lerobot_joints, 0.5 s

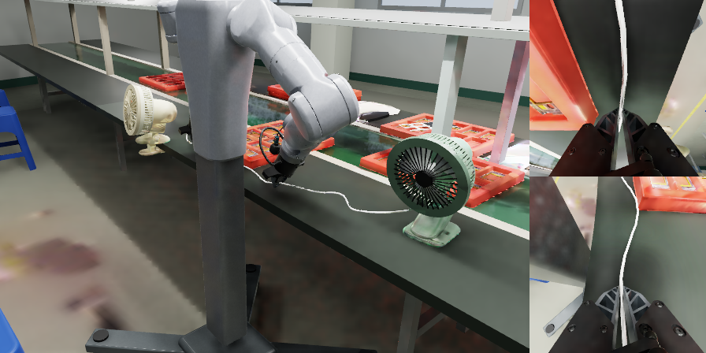R joints 61 27 -122 -130 -8 25 32, 131 -88 25, 8 53 -85, 100 -2 8, 2. L joints -13 -57 102 -129 -67 36 33, 133 407 24, 8 42 -90, -100 7 -5, 4. Camera -651 -1021 577, 57 72 -40, 78 -62 0
{"right_j1.pos": 61.2, "right_j2.pos": 26.6, "right_j3.pos": -122.3, "right_j4.pos": -129.7, "right_j5.pos": -8.2, "right_j6.pos": 24.8, "right_j7.pos": 32.0, "right_grip.pos": 3, "left_j1.pos": -13.3, "left_j2.pos": -57.1, "left_j3.pos": 101.6, "left_j4.pos": -128.6, "left_j5.pos": -67.0, "left_j6.pos": 35.7, "left_j7.pos": 32.9, "left_grip.pos": 4}

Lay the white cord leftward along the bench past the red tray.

{"right_j1.pos": 59.7, "right_j2.pos": 25.7, "right_j3.pos": -122.2, "right_j4.pos": -130.2, "right_j5.pos": -8.3, "right_j6.pos": 24.5, "right_j7.pos": 30.7, "right_grip.pos": 0, "left_j1.pos": -13.9, "left_j2.pos": -56.0, "left_j3.pos": 102.7, "left_j4.pos": -127.8, "left_j5.pos": -66.9, "left_j6.pos": 34.5, "left_j7.pos": 33.0, "left_grip.pos": 0}
